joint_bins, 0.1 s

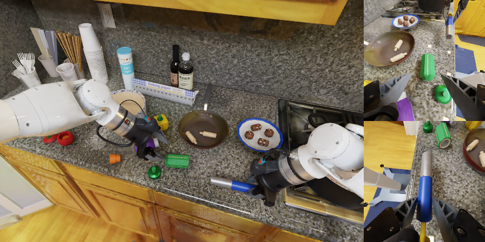R joints 30 -33 -36 -99 51 21 60, 421 -148 57, 4 45 -89, 100 -3 3, 27. L joints -37 -45 59 -82 -78 3 -54, 491 139 75, 9 -64 -76, -99 -14 0, 69. Camera 87 -15 668, 68 15 -72, 21 -98 0

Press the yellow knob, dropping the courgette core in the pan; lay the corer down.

125 128 128 130 129 126 127 0 128 128 128 128 128 128 128 227
